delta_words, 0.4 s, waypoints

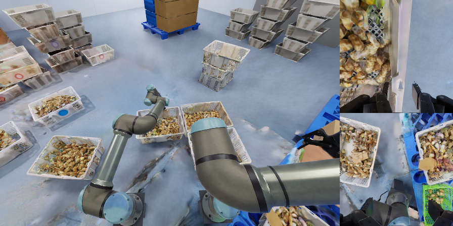R 530 493 169, -19 98 -7, 37 1 -93, 88. L -69 1048 938, 38 92 7, -14 -2 99, 40. Camera 1238, -1 78 63, 100 1 0

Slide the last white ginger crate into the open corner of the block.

R right 0 tipaway 0 close 1 L left 13 up 25 near 3 tipnear 1 close 1
